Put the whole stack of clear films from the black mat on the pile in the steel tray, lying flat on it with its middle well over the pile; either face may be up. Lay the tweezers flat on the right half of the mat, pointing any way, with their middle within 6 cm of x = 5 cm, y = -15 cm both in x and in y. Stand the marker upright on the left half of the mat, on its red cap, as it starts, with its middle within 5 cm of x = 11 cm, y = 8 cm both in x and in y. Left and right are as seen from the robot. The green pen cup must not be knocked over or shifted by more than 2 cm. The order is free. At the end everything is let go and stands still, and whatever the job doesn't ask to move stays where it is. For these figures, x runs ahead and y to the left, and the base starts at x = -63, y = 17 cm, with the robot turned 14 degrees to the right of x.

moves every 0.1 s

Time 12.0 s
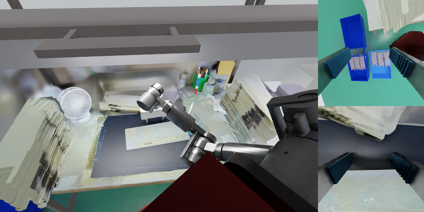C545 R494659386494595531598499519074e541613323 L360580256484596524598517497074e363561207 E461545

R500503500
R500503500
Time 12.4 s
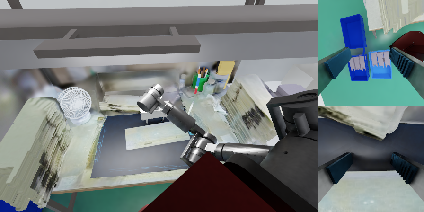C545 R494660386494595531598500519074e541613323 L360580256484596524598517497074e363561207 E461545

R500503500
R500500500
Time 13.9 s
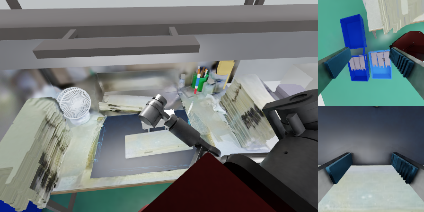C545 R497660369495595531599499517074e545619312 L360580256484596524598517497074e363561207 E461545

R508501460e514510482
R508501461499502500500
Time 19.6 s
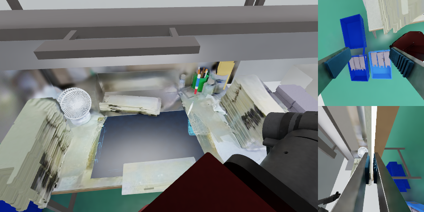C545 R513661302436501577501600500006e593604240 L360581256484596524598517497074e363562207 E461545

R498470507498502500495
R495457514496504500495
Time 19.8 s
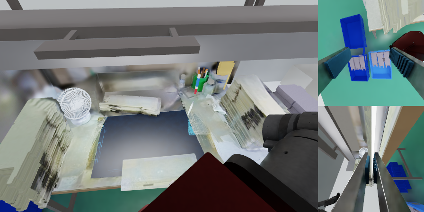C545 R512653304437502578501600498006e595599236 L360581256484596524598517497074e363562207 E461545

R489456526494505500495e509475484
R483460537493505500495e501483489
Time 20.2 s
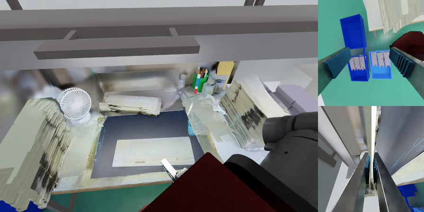C545 R504640318440509580502600491005e594593231 L360581256484596524598517497074e363562207 E461545

R466492561495498501495
R464495562496498501495e460537520
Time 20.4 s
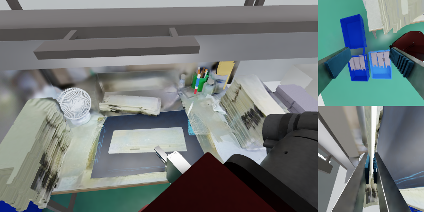C545 R496639334440513579503599486006e584601234 L360581256484596524598517497074e363562207 E461545

R464497563497500501495e463536537
R462496564499501506495
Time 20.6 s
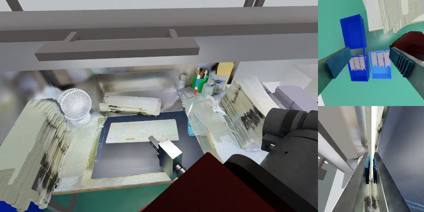C545 R489640347440513579502599486005e577609241 L360582256484596524598517497074e363563206 E461545

R477493538497501503495
R477498537498504501495e472492536
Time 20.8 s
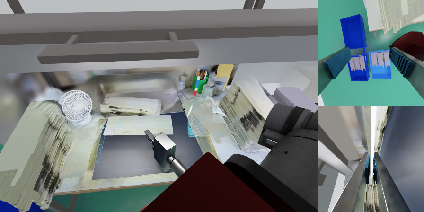C544 R483644356441512580500599485005e570615249 L359584257484596524598517497074e361565207 E461545

R483499527496504498495e477482529
R476495538496505498495e470482538 L500503500
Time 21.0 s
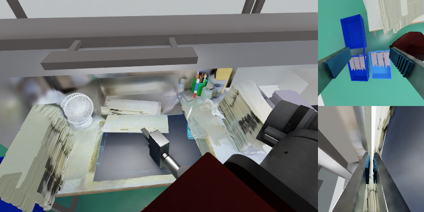C545 R479647360444513582499599484005e564617254 L359587255484596524598517497074e361566204 E461545

R467500553496508498495e457482554 L500504500
R462498563496509499495e448477564 L501506499
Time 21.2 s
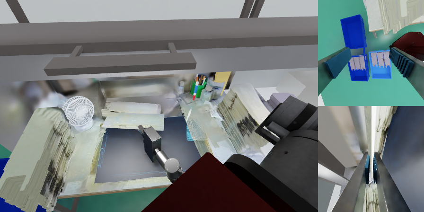C545 R473659372449515585499598482005e556626265 L360596256484596524598517497074e362575203 E461545

R469498555496507499495e457479557 L501507499
R476501548497505499495e468484552 L500508500
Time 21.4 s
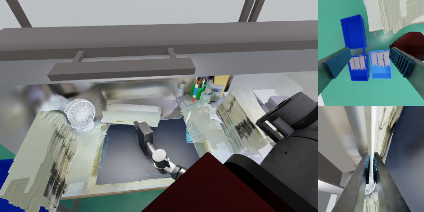C545 R470665388454518587499598479005e550628280 L362601262484596524598517496074e364579207 E461545

R486504538 L501509500
R493507531 L501510500
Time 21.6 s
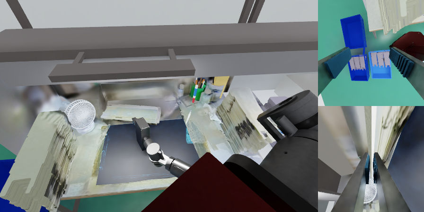C544 R465665390455518587498598478006e544626284 L359600258484596524598517496074e362578203 E461545

R497506522 L500508500
R498503515 L500506500
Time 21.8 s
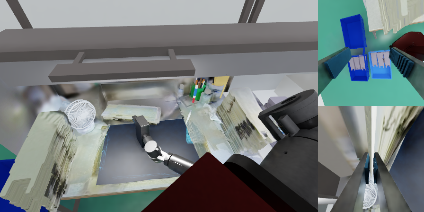C544 R465667396455518587498598479006e543625291 L359602258484596524598517496074e362579202 E461545

R499501507 L500504500
hold
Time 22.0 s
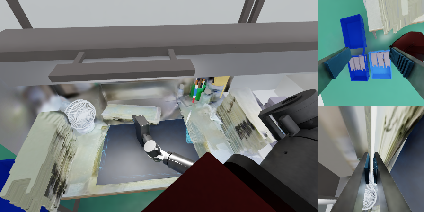C544 R464667397455518587498598479006e543625292 L359603258484596524598517496074e362580202 E461545

hold
hold
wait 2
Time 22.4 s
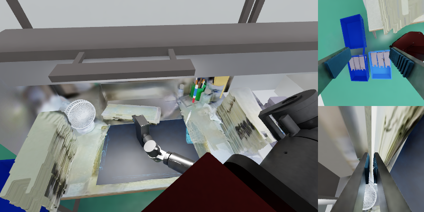C544 R464667397455518587498598479006e543625292 L359603258484596524598517496074e362580202 E461545

R500500500500500501540
R500500500500500501540
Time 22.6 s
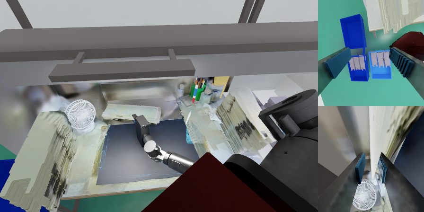C544 R465668397455518587498598478034e543625292 L359603258484596524598517496074e362580202 E461545

R500499500500500500540
R500499500500500500529
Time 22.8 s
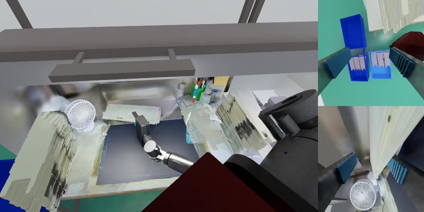C544 R465668397455518587498598479064e543625292 L359603258484596524598517496074e362580202 E461545

R500500500500500500516
hold
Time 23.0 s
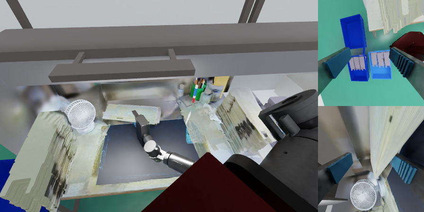C544 R465668397455518588498598479073e543625292 L359603258484596524598517496074e362580202 E461545

hold
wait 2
R503498494
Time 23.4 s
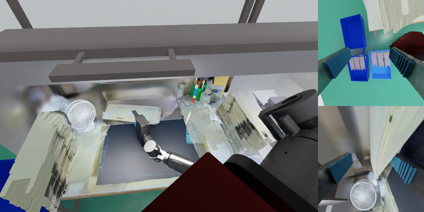C544 R465667397455518588498598479073e543625292 L359603258484596524598517496074e362580202 E461545

R505497489
R511496480499502502500
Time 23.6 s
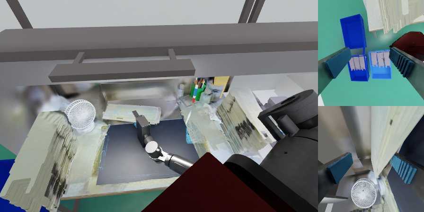C544 R467666394455517588498598480073e545626288 L359603258484596524598517496074e362580202 E461545

R515493473499503503500
R520490474494511508460
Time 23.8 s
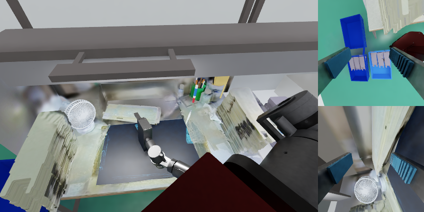C544 R470664389459517589493597478062e546626281 L359603258484596524598517496074e362580202 E461545

R524486478491518514460
R534489487488526521482
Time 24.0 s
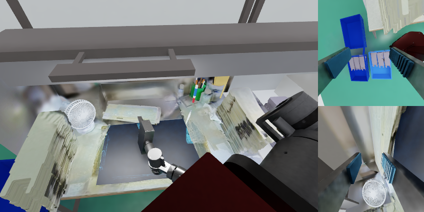C544 R476661385471519594477594474037e547626277 L359603258484596524598517496074e362580202 E461545

R544494496487531524500
R551497500487533524500
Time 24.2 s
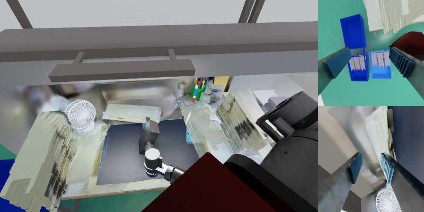C544 R486661384490525596454585473035e546625277 L359603258484596524598517496074e362580202 E461545

R553499500487533524500
R553500502487533524500
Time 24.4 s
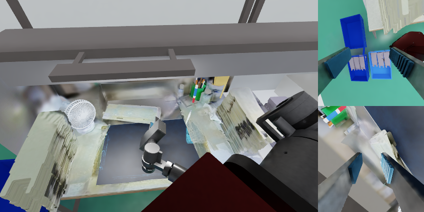C544 R495660384505531595438575478035e545625278 L359603258484596524598517496074e362580202 E461545

R553501503487533524500
R553507511486532525500
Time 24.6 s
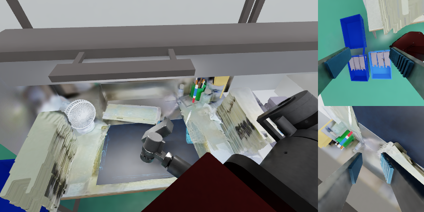C544 R506660384521542588422561489035e543625281 L359603258484596524598517496074e362580202 E461545

R553512520486530527500
R553517530485528529500e506502543
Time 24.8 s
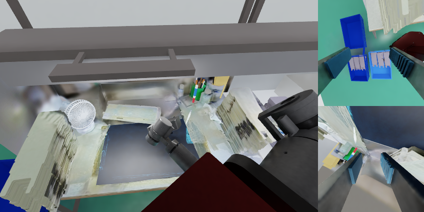C544 R518663388530556577410544503035e541625285 L359603258484596524598517496074e362580202 E461545

R553521537484527530500e513502557
R552521539486525528500
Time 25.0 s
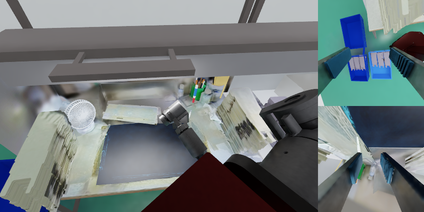C544 R532669398529574560404519522034e545625300 L359603258484596524598517496074e362580202 E461545

R549521538487523527500
R541521533491516518500
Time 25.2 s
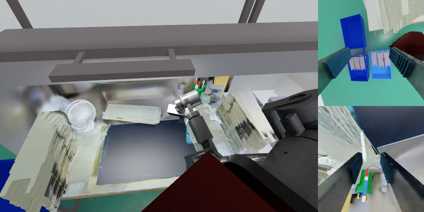C544 R543674405524583550407505536034e547624309 L359603258484596524598517496074e362580202 E461545

R534519528495510510500
R522516518498504505500
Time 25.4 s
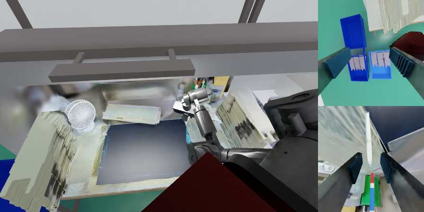C544 R549679410521586546409501541034e550623315 L359603258484596524598517496074e362580202 E461545

R515509511
R507504505
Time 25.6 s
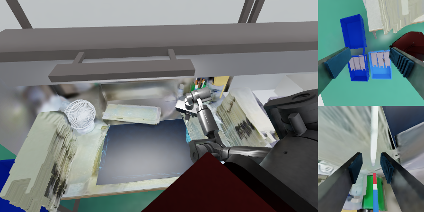C544 R551680412521586546409500541034e552623316 L359603258484596524598517496074e362580202 E461545

R502501502
hold
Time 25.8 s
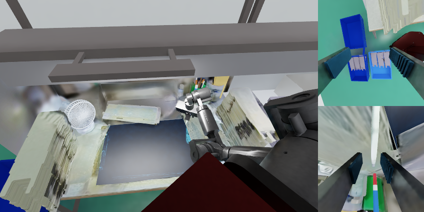C544 R551680412521586546409500541034e552623316 L359603258484596524598517496074e362580202 E461545

hold
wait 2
R499501500
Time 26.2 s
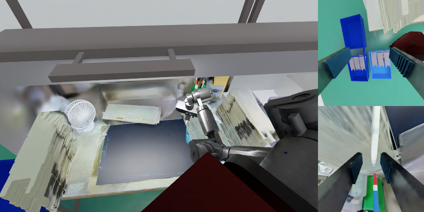C544 R551680412521586546409500541034e552623317 L359603258484596524598517496074e362580202 E461545

R498502500
R498502501
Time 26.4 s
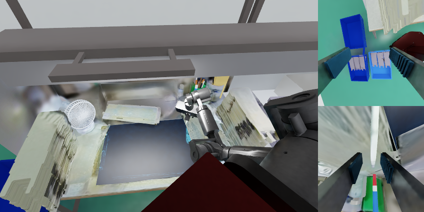C544 R551681412520587546409500541034e552623317 L359603258484596524598517496074e362580202 E461545

R498501502
R499502501
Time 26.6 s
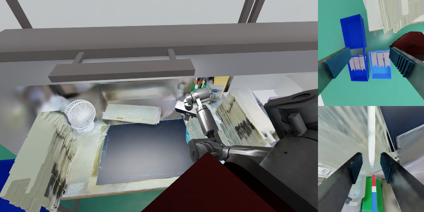C544 R550681412520587546409500541034e552623317 L359603258484596524598517496074e362580202 E461545

R499503500
R500503500
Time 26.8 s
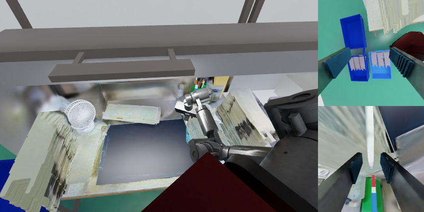C544 R550682412520587546409499541034e552623317 L359603258484596524598517496074e362580202 E461545

R500502500
R500503500
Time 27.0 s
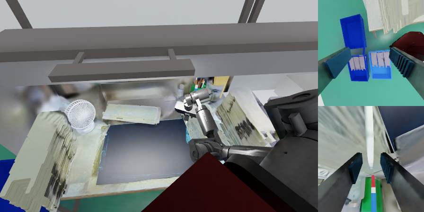C544 R550682413520586546409499541034e552623317 L359603258484596524598517496074e362580202 E461545

R500500500
R500500500
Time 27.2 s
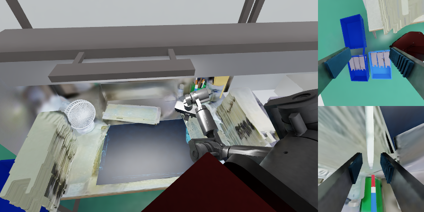C544 R550682413520586547409500541034e552623317 L359603258484596524598517496074e362580202 E461545

hold
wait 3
R500500500500500500465
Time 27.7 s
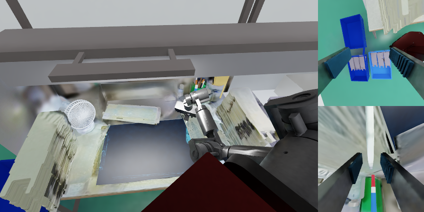C544 R550682413520586547409500541034e552623317 L359603258484596524598517496074e362580202 E461545

R500500500500500500465
R500500500500500500488
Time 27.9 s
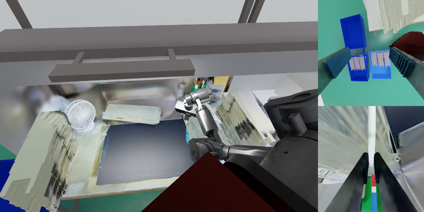C544 R550682414521586547409500541010e552623317 L359603258484596524598517496074e362580202 E461545

R500499500500500500491
R500499500500500500491
R500500500500500500491
R498494497
